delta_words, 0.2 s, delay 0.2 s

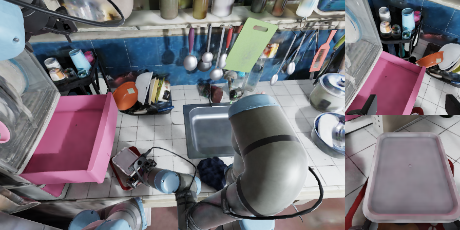R -195 844 347, -54 71 45, 63 0 77, 83. L -322 242 440, -27 82 51, 88 0 47, 88. Camera 934, -2 77 63, 100 2 0

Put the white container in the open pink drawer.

R left 2 up 17 away 27 tipnear 1 cw 4 close 41 L right 0 tipaway 0
